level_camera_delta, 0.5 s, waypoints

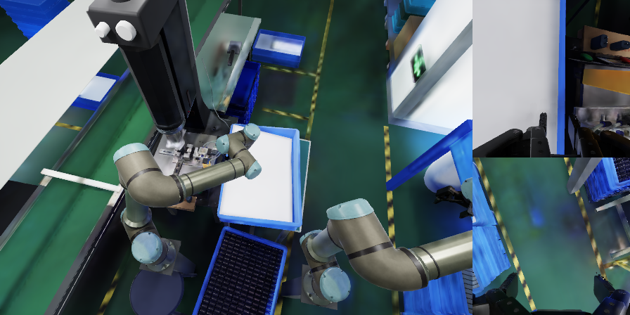R 808 888 292, 0 100 0, -81 0 58, 88. L -38 1131 625, -35 94 1, -93 -35 12, 28. Camera 1270, 0 86 50, 100 0 0

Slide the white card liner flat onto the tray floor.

R500500500500500500501 L498507500500500500501
